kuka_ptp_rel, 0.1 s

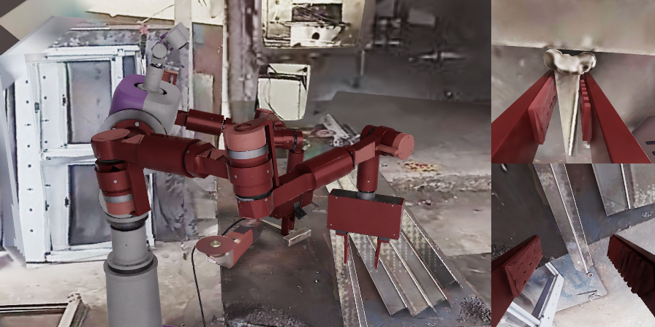R joints 24 49 1 -79 94 96 -29, 598 -377 144, 0 -1 -100, 92 -40 0, 61. L joints -6 93 -6 -82 -81 99 -40, 472 28 18, -7 6 -100, -71 -71 0, 17. Base. Head 0 54. Camera 282 -1560 816, 4 94 -34, 100 -4 0

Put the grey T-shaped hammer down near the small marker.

R: GRIP(59.2)
L: PTP_REL {A1 -0.34, A2 0.01, A3 -0.26, A4 0.01, A5 -0.32, A6 0.43, A7 0.00}
L: GRIP(0.0)
